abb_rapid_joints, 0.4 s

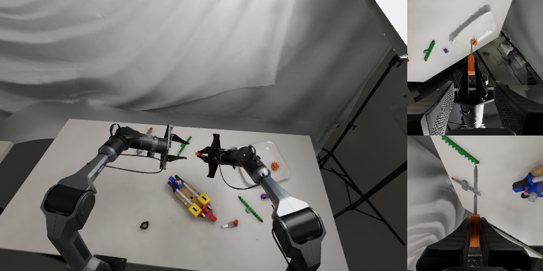R joints 22 106 -80 60 36 61, 416 -5 208, 40 70 -59, -86 5 -51, 10. L joints -7 107 -83 -68 62 -47, 401 61 250, 21 -86 -46, 85 -7 53, 50. Camera -70 -37 919, 64 3 -77, 9 -100 3
T_ROB_R: MoveAbsJ [22.5,106.1,-79.6,60.0,36.1,61.5], vmax, fine, tool0;
T_ROB_R: g_MoveTo 10.3;
T_ROB_L: MoveAbsJ [-7.0,106.5,-82.8,-67.7,62.1,-47.2], vmax, fine, tool0;
T_ROB_L: g_MoveTo 49.9;

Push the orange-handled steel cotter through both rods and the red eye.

T_ROB_R: MoveAbsJ [22.8,105.6,-79.2,61.3,35.4,61.3], vmax, fine, tool0;
T_ROB_R: g_MoveTo 0.0;
T_ROB_L: g_MoveTo 50.1;
